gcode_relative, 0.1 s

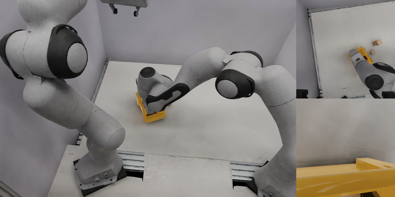R 383 241 50, 19 9 -98, 89 41 21, 25. L 425 319 562, 0 -1 -100, -15 -99 1, 78. Camera -434 123 993, 67 8 -74, 11 -99 0

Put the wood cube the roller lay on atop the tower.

T1 G91 G1 X2.3 Y0.2 Z-0.8 A0.5 B0.7 C0.4 S27.8
